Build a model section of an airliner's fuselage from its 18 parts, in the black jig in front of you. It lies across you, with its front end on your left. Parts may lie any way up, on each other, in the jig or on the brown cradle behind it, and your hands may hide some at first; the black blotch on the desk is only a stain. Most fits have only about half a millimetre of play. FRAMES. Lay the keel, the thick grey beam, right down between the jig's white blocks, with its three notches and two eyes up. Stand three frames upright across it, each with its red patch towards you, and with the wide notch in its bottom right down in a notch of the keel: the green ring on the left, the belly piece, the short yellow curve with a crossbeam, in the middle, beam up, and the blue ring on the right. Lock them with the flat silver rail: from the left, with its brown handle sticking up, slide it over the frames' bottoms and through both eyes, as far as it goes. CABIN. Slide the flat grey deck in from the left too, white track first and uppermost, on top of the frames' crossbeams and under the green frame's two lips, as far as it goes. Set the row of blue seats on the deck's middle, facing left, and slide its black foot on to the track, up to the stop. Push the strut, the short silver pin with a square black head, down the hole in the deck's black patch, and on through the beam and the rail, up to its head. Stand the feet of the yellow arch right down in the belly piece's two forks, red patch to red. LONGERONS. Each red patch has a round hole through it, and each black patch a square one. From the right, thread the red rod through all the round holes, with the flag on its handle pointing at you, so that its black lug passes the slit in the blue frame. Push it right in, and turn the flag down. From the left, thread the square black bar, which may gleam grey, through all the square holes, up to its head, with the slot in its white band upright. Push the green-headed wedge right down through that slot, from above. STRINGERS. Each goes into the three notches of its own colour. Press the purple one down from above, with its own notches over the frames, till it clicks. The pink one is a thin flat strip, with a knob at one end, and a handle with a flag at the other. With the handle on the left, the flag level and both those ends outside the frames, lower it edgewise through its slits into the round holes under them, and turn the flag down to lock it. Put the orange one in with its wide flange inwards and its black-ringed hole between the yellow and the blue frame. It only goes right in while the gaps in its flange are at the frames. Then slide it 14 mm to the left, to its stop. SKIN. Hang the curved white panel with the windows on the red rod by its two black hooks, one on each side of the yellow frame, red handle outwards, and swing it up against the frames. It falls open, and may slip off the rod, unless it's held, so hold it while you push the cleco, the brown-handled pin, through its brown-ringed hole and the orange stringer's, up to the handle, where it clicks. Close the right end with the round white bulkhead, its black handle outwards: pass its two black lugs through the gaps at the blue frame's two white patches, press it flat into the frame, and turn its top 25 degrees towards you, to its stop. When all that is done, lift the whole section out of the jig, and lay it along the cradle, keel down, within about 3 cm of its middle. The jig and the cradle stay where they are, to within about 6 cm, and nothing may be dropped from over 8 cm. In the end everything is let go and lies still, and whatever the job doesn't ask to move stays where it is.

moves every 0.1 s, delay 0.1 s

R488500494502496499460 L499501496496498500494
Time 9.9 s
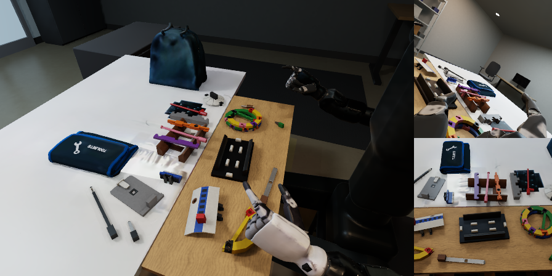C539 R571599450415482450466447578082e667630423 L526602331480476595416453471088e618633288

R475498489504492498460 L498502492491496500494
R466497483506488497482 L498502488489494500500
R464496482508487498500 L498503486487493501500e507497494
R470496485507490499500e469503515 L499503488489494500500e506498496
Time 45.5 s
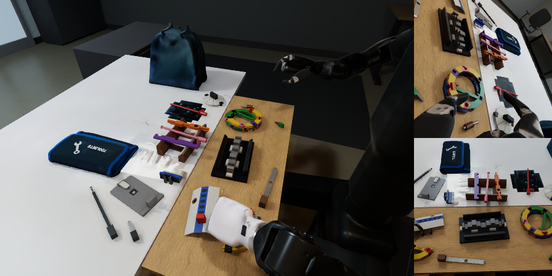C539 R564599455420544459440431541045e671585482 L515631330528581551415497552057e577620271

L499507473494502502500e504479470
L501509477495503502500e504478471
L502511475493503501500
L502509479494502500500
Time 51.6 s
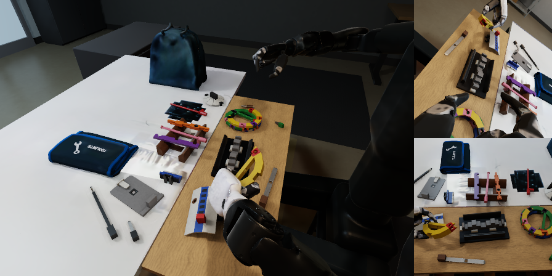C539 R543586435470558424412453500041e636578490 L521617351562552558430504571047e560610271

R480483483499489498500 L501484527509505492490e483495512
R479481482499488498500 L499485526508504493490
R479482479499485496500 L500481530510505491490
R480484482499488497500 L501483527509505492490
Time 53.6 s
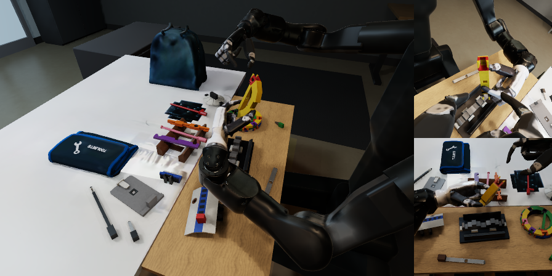C539 R522572416521556420415470457041e590571473 L526594395588483545453494588047e544612309

L499493507503501498490
L500493507504501498490
L501493507504501498490
L501494506503502498490
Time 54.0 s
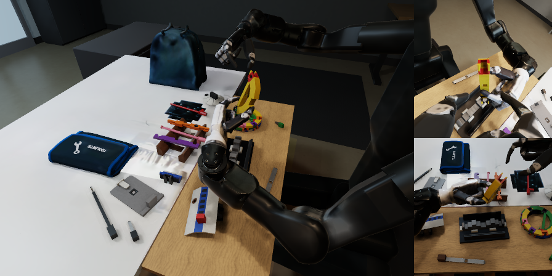C539 R522572416522555420415470457041e590572473 L526592398587479544454493588047e544611311

L501494503
L500495501
L500496500
L500497500
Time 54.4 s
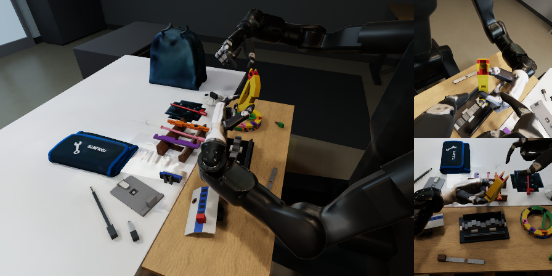C539 R522572416522556420415470457041e590572473 L526592399588477543455492589047e543611313

L500497500
L500497499
L500498499
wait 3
R503508490
R506515482501501501500
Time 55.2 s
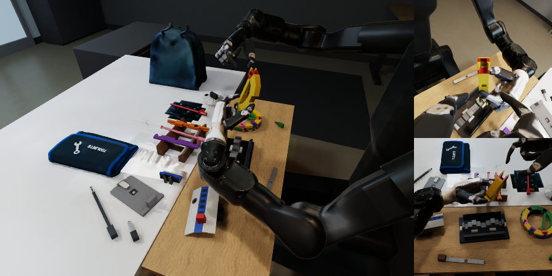C539 R522572416521556420415470457041e590573473 L526591399588477542455492589047e543611313

R507513484
R507512485
R505510486
R505510485
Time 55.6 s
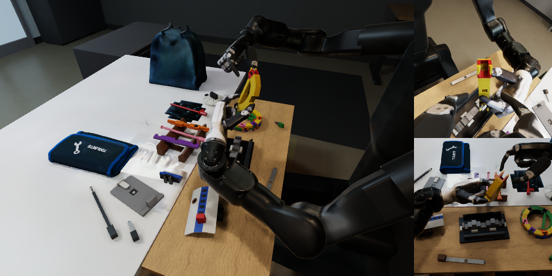C539 R524577410520557420415470457041e592576473 L526591399588477542455492589047e543611313

R504509488
R503507490
R503505492
R503505492e500509496
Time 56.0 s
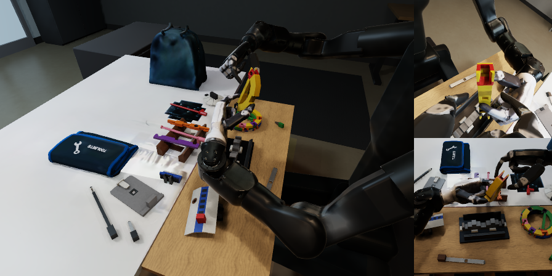C539 R525579406520556420415470457041e592578472 L526591399588477542455492589047e543611313

R502505492e500509495
R503504491
R503503493
R502501496
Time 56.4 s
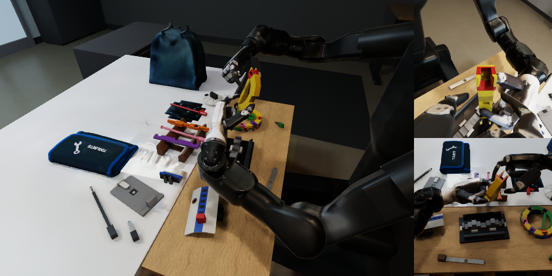C539 R526582404521557420415471457041e592581471 L526591399588477542455492589047e543611313

hold
hold
hold
hold
hold
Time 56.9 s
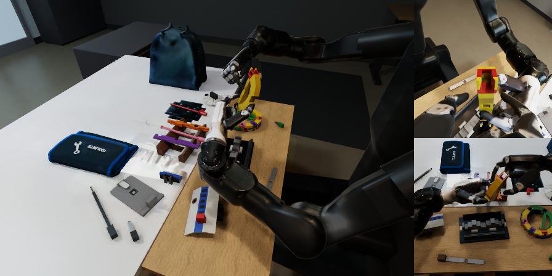C539 R526582403521556420415470457041e592581471 L526591399588477542455492589047e543611313

hold
hold
R500500500500500500462
R500500501500500500462
R500500501500499500487
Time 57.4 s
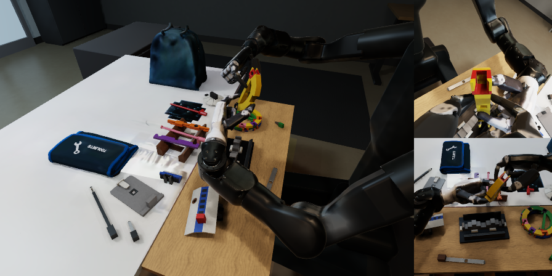C539 R526581403520556420415470457018e592581471 L526591399588477542455492589047e543611313

R500500501500499500487
R501500500500499500487
hold
hold
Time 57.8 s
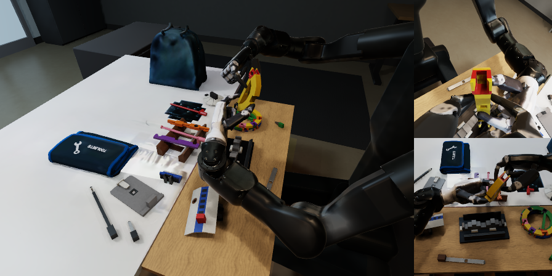C539 R526581403520556420415470457018e592581470 L526591399588477542455492589047e543611313

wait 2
L499499500500499500524
L499499500500499500524
L500500500500500500520
R498499500 L501502501499500500506
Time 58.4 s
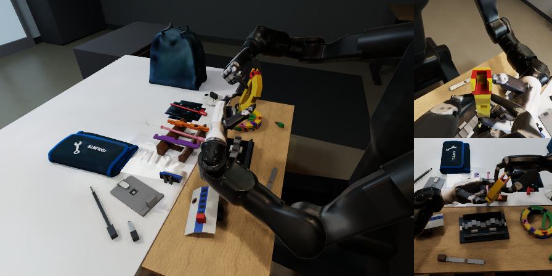C539 R527582403522556420415470456018e592581470 L526590399588477542455491589061e543611313

R498499500 L501502501
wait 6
L488503494
L476506489
L472508480498496503500
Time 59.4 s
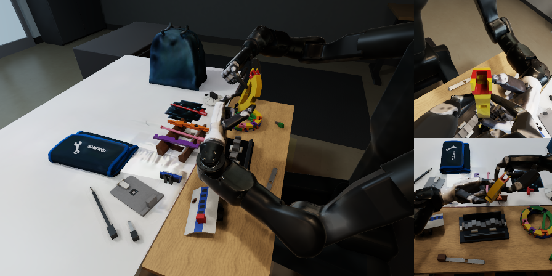C539 R526582403521556420415470456018e592581470 L524592398588477542455492589062e543611313

L476506474497491506500
L487505467496487509500
L496507464494485511500
L502509461493484511500e519505440
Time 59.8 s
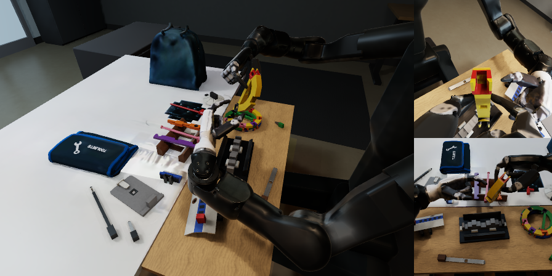C539 R526582403521556420415470456018e592581470 L517593388582489556443490582062e543609302

L504510460493484510500e522503441
R500503499504499503490 L505510460493484510500
R499506498507497506490 L505511462493485510500
R499509497510496509490 L505510462493485510500
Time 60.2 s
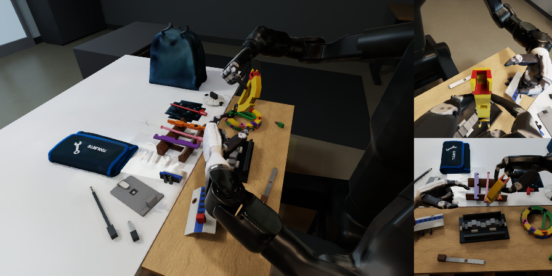C539 R526583403520559422416469455018e592581470 L517595377570503571429487570062e550611285

R499510496511495510490 L504509462493484510500
R500511494513494511490 L505509462493484510500
R499511493514493512490 L506510463493484510500
R499510493514493513490 L506510463492484510500
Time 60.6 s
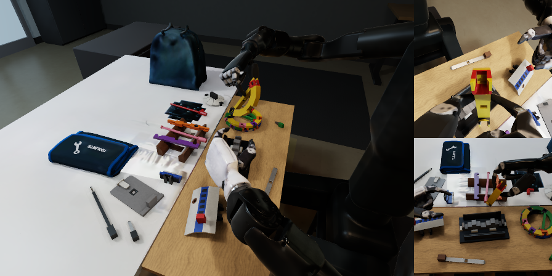C539 R525589403514576437425466443018e590580470 L517598362548521585417479551062e563610268

R499510492513493513490e494501493 L506510464493485509500
R500511492513493513490e494503493 L506510464493485509500
R501511491513493512490 L506510464493484509500e536487468
R501512492513493512490 L507510464493484509500e537485469
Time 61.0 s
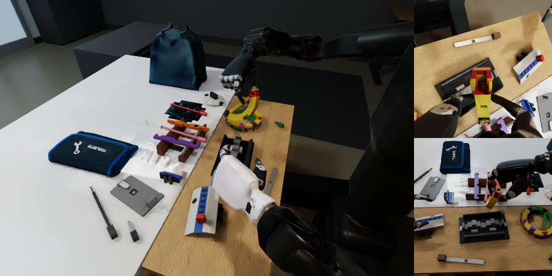C539 R524594401504589454437467430018e588579468 L517600349523533591411469534062e576607256

R501512492514493512490 L508511465492485509500
R501511492514493512490 L507511465493485508500
R501511491513493513490 L507511466493485508500
R500511492513493513490 L507511466493484508500
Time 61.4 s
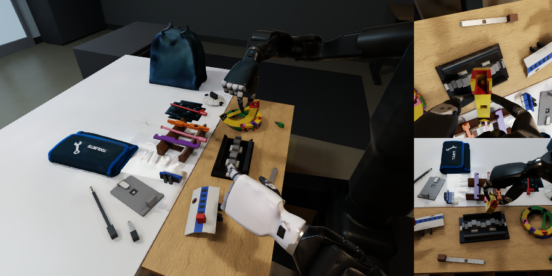C539 R524599400493595470446471421018e587578467 L518602337500543590411460519062e587604249

R501512492514493512490e496491500 L507510466494484508500
R501512491514493512490e495488501 L507510466494484508500
R501511493514493512490 L507511466494484508500
R500511494514494512490 L507511467495484508500
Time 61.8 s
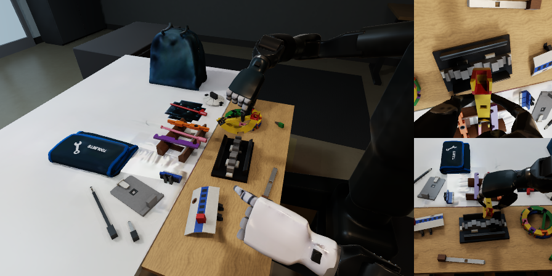C539 R524606397476597490461480410018e585577466 L519604323470550582416446503062e603603246

R499512494514494513490 L506511467495484508500
R500512493513494512490e494486500 L506511468495484507500
R502511491511494510490e493482500 L505510472496486506500
R501506496510496508490 L505507481498491504500e526511513
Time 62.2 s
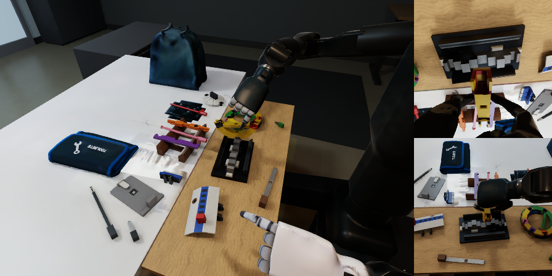C539 R523611395462593502469490406018e584575466 L520606312450550571424436492062e614604247

R499506497508497507490 L503506484499493503500e522512514
R499510497507497507490 L502506484499492503500
R501511497506497505490e495490498 L501506487499493502500
R502510496502498502490e495488499 L501504493499497501500
